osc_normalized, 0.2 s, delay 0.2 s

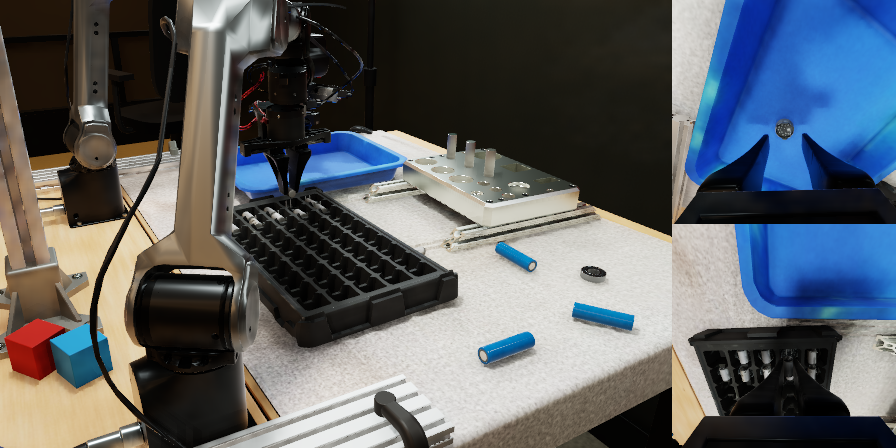R 261 100 58, 2 1 -100, 100 1 2, 11. L 358 316 47, 2 1 -100, 47 -88 0, 40. Camera -100 -707 375, 44 80 -40, 87 -48 0

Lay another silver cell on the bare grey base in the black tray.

[0.006, -0.004, -0.043, 0.000, 0.000, 0.000, 0.90, 0.008, 0.000, -0.049, 0.001, -0.004, -0.001, 0.18]
